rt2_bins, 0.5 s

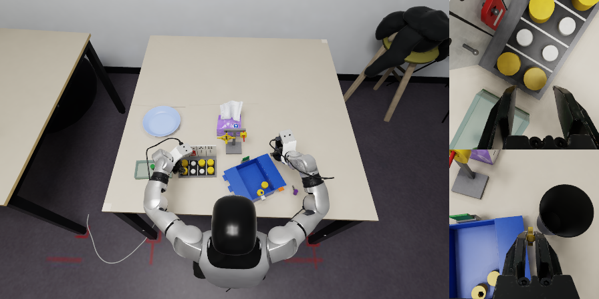R 390 -187 163, 65 16 -75, 28 -96 5, 8. L 350 223 63, 19 -30 -93, -84 -55 0, 39. Camera -117 40 1077, 48 0 -87, 2 -100 1

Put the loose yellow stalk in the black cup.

0 145 105 136 133 120 96 255 128 128 128 127 129 128 133
